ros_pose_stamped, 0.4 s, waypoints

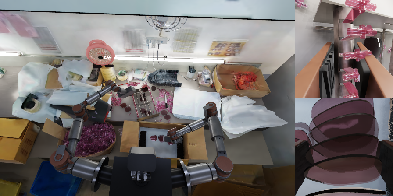R 305 -232 85, 34 -1 -94, -4 -100 0, 60. L 677 138 207, 39 -35 -85, 27 -84 47, 17. Camera -94 -12 1430, 52 0 -86, 4 -100 2
right_pose: {position: {x: 0.3052, y: -0.2315, z: 0.0852}, orientation: {x: 0.985, y: -0.021, z: 0.174, w: 0.002}}
right_gripper: {position: 0.0601}
left_pose: {position: {x: 0.6768, y: 0.1376, z: 0.2071}, orientation: {x: 0.945, y: 0.180, z: 0.165, w: 0.216}}
left_gripper: {position: 0.0166}

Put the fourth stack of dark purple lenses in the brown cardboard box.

right_pose: {position: {x: 0.3037, y: -0.2328, z: 0.0716}, orientation: {x: 0.986, y: -0.012, z: 0.169, w: 0.003}}
right_gripper: {position: 0.0582}
left_pose: {position: {x: 0.6769, y: 0.1378, z: 0.2071}, orientation: {x: 0.945, y: 0.180, z: 0.165, w: 0.216}}
left_gripper: {position: 0.0137}
